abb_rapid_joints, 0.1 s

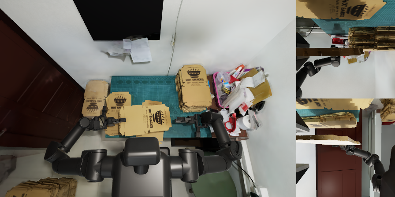R joints -6 -62 17 -88 88 -74 -65, 290 -246 191, 4 100 5, -1 -5 100, 57. L joints 0 67 -23 -103 119 56 -34, 288 153 183, 9 -100 -3, 1 -2 100, 12. Camera 65 -36 1237, 36 1 -93, 0 -100 -1
T_ROB_R: MoveAbsJ [-6.1,-62.5,17.0,-87.7,88.0,-73.8,-65.1], vmax, fine, tool0;
T_ROB_R: g_MoveTo 56.6;
T_ROB_L: MoveAbsJ [-0.1,67.4,-23.4,-103.5,118.7,55.7,-33.9], vmax, fine, tool0;
T_ROB_L: g_MoveTo 11.8;

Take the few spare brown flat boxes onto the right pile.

T_ROB_R: MoveAbsJ [-6.4,-62.4,17.2,-87.5,88.2,-73.9,-65.1], vmax, fine, tool0;
T_ROB_R: g_MoveTo 55.8;
T_ROB_L: MoveAbsJ [-5.2,65.0,-24.9,-100.8,117.7,60.6,-34.6], vmax, fine, tool0;
T_ROB_L: g_MoveTo 0.0;
